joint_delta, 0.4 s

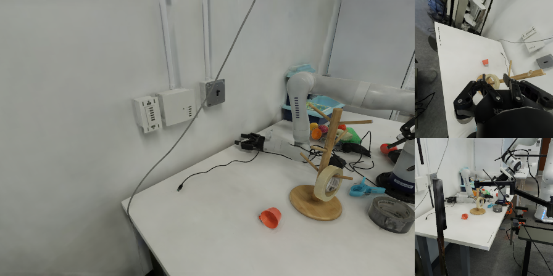R joints -2 -5 -30 -151 78 132 -1, 458 -120 273, 60 50 -63, 79 -25 56, 55. Camera 428 471 551, 70 -55 -45, -64 -77 -5

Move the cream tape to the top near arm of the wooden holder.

R492622480507730425473499
